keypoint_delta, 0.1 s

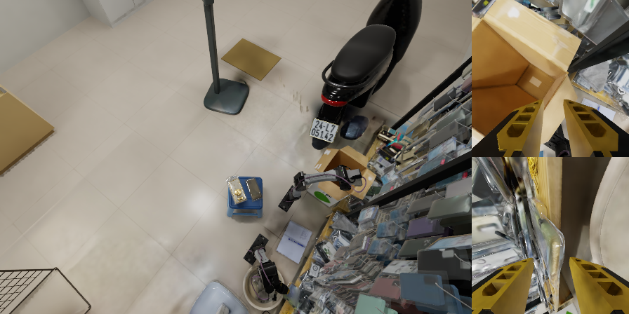R 335 1784 -155, 85 36 -39, -29 93 24, 51. L 737 1495 478, 48 88 -5, -9 -1 -100, 28. Camera 1801, 0 91 42, 100 0 0

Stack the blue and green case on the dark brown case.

R500499499501503504504495501 L500500500500500495501500504
